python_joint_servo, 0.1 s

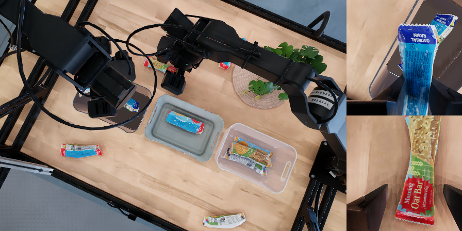R joints -11 147 127 -52 -16 -12, 70 103 22, -22 35 -91, 98 8 -20, 56. L joints -14 84 63 -71 1 -45, -62 233 120, 0 5 -100, -86 -51 -3, 19. Camera -120 17 697, 9 4 -99, 41 -91 0
right.servo_j([-0.198, 2.563, 2.217, -0.906, -0.287, -0.208])
right.gripper.move(0.056)
left.servo_j([-0.239, 1.467, 1.107, -1.247, 0.011, -0.787])
left.gripper.move(0.019)

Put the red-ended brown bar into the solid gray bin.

right.servo_j([-0.193, 2.599, 2.253, -0.906, -0.287, -0.201])
right.gripper.move(0.015)
left.servo_j([-0.315, 1.531, 1.156, -1.232, 0.006, -0.693])
left.gripper.move(0.000)
